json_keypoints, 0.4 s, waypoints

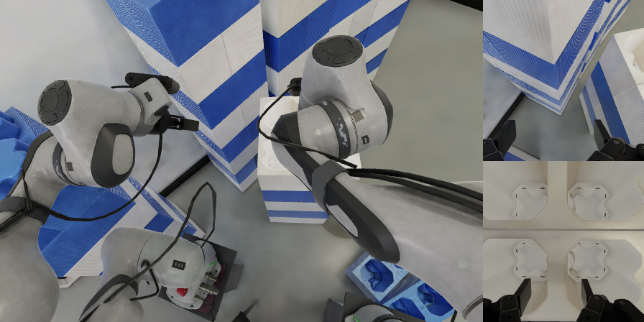R 417 16 868, 13 4 -99, 26 -97 0, 62. L 348 364 943, 49 -1 -87, 2 -100 2, 88. Camera 69 -1 1468, 36 28 -89, 32 -93 -16
{"right": {"points": [401.3, 11.5, 987.2, 405.9, 55.5, 868.4, 427.2, -23.3, 868.1]}, "left": {"points": [288.8, 365.8, 1046.8, 349.0, 310.2, 943.8, 347.0, 418.5, 941.2]}}

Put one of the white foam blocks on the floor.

{"right": {"points": [396.8, 12.9, 900.1, 401.4, 57.1, 781.5, 422.6, -21.5, 781.0]}}
